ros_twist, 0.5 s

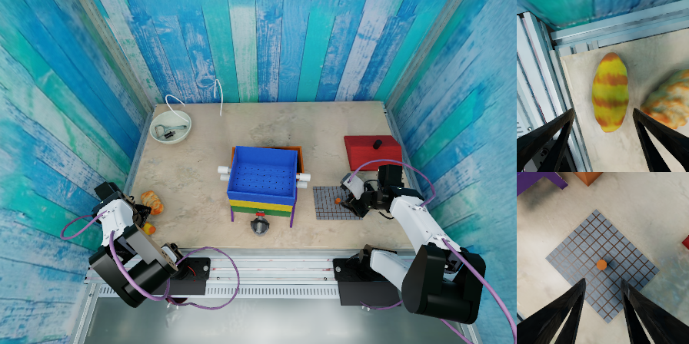R 225 -275 60, 36 35 -87, 71 -71 1, 43. L 126 464 48, 2 24 -97, 98 -17 -2, 80. Camera -108 22 852, 49 3 -87, 1 -100 -2

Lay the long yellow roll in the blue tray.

right_twist: {linear: {x: 0.000, y: 0.000, z: 0.000}, angular: {x: 0.00, y: 0.00, z: 0.00}}
right_gripper: {position: 0.044}
left_twist: {linear: {x: 0.002, y: 0.007, z: -0.027}, angular: {x: 0.01, y: -0.01, z: -0.03}}
left_gripper: {position: 0.080}
